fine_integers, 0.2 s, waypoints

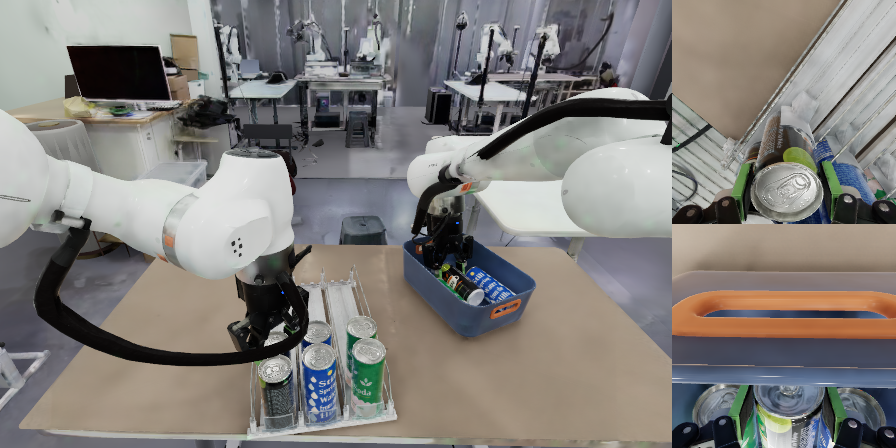R 610 -252 37, -28 -11 -95, 43 -90 -2, 59. L 290 131 110, -1 0 -100, 73 -68 0, 54. Camera -152 17 590, 88 2 -47, 3 -100 0
61038,-25214,3661,29823,6701,-4697,5902,29024,13098,10992,-28805,-12472,73,5409

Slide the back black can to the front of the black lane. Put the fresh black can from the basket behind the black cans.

61348,-25135,3855,29554,6610,-5246,5897,29362,13122,11815,-28627,-12873,76,1417
